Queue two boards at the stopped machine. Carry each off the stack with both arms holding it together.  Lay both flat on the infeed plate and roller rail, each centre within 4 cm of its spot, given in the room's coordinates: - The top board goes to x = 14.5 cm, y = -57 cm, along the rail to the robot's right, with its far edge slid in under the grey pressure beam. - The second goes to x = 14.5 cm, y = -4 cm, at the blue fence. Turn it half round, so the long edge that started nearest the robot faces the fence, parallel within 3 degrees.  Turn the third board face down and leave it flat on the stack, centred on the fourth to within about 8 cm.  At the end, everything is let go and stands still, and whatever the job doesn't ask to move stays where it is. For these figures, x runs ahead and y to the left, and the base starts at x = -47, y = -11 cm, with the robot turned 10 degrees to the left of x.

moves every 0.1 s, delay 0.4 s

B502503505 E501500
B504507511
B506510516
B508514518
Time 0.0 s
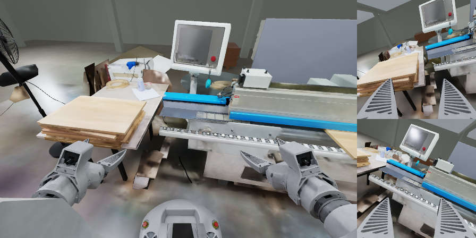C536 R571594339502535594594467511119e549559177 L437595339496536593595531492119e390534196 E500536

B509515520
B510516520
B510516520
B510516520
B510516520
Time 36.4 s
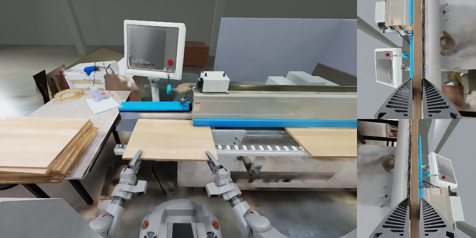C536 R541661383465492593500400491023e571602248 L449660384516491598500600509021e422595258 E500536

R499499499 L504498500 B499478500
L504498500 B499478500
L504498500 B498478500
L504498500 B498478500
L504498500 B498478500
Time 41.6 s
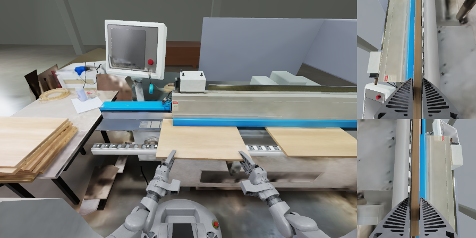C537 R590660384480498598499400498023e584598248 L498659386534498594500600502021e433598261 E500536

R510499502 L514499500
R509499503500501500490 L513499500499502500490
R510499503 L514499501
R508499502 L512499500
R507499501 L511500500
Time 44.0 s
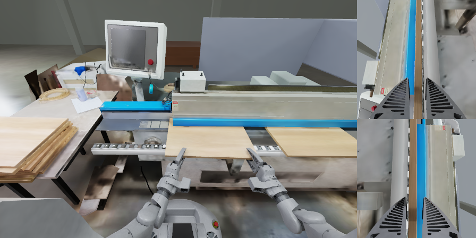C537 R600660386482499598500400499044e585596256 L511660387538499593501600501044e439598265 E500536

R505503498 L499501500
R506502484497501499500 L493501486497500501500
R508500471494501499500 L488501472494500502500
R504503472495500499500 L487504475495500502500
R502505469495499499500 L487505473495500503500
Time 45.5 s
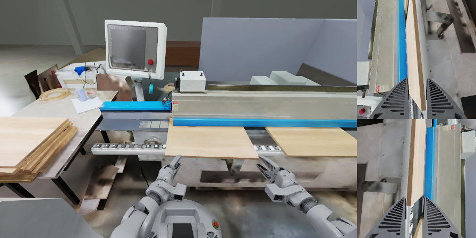C537 R606651367485528595496404527044e601584216 L503652368537529588489596474045e416593240 E500536

R474483508 L469483507499497500500
R483487507 L480491502
R483485508500500500500 L481492501499498500500
R479483509 L473488504498498500500
R475478512 L469484506498497501500
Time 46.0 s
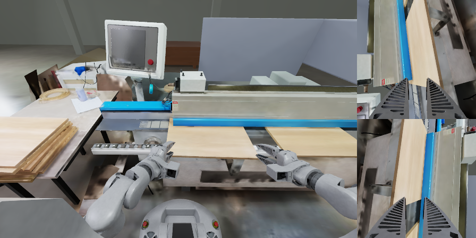C537 R596634368484544588492410544044e610574209 L492631372531543585485590460045e405586240 E500536

R484484509500499499500 L482491502
R485484509 L482491502
R480482510 L473487505499498500500
R475478512 L471484505499497500500
R485483510 L483492501
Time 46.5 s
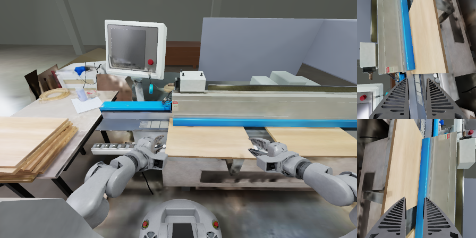C537 R588627371484545588493411545044e610575211 L481625374528544585486590458045e400582239 E500536

R485482510501499500500 L482492502499499500500
R480482510 L474488504498498500500
R477478512500499499500 L473486505498498501500
R486482510 L484491502
R489482509 L487493501499499500500
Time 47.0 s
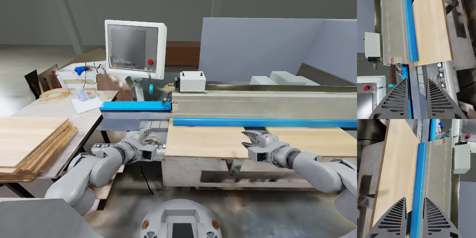C537 R579620375483546587492411545044e610577217 L468618378524545586489589457045e395576238 E500536

R488487507 L487493501
R488486507 L488494501
R491488507 L491496500499500500500
R493489506 L492497500
R495491504 L494498500
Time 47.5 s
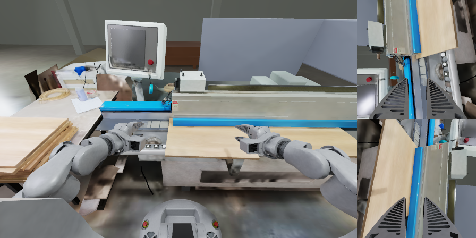C537 R571615378482547586491412546044e611579222 L458612381521546586490589455045e391572237 E500536

R496492503 L496499499499500500500
R496494503500500500500 L496500499
R497494503 L496499500e496494502
R496494503 L497499499
R496495502 L496498500500499501500
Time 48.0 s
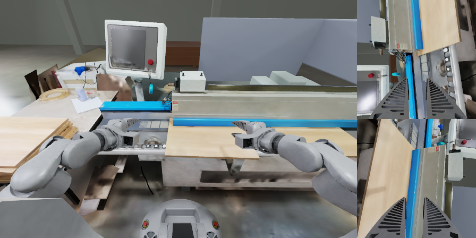C537 R567611380482547587491412546044e610581226 L453609382520546586490589455045e390570236 E500536

R497495502 L496499500
R498496502 L498499500
R499497501
R500497501
R500497501
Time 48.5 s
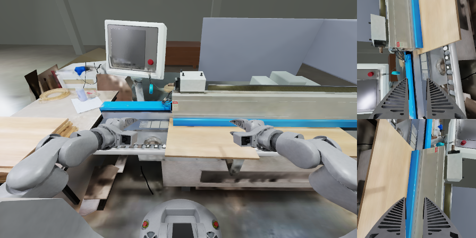C537 R565610381482547586491412546044e610581228 L451608382519547586490588454045e389568236 E500536

R501497501
R501497501
R500498501
hold
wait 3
B500504505
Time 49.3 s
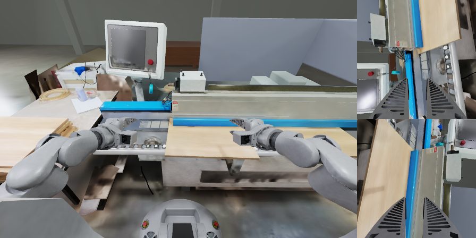C537 R565609381482547587491412546044e610582229 L450608382519547586490588454045e388568236 E500536

B502508510
B503513515
B504517516
B505520518
B506521518
B506522518
B506522518
B506522518
B506521518
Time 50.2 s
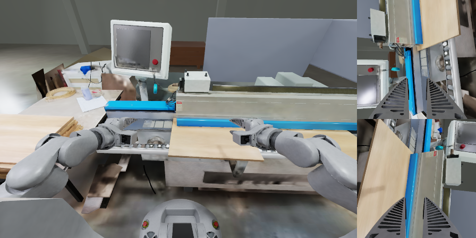C537 R562609385480547586490412546044e611582234 L447609383517547587491588454045e389569235 E500536

B506521517
B506521517
B507521518
B507521518
B507522518
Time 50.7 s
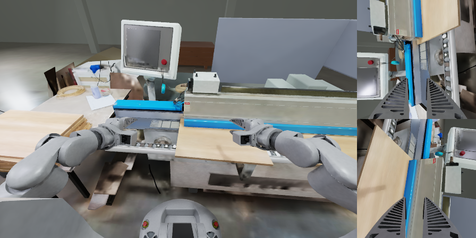C536 R561607382481547586491412546044e609580230 L447607382518547586491588454045e387566235 E500536

B506522518
B506522518
B506521518
B506521518
B507521518
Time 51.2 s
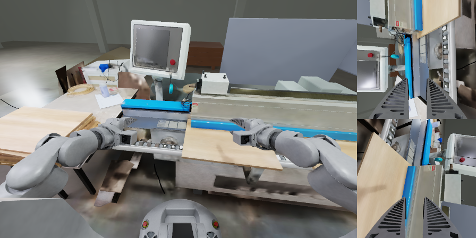C536 R564609385481547586490412546044e613582233 L450608383517547587491588454045e391568236 E500536

B507521518
B507521518
B507521517
B506521517
B506521517
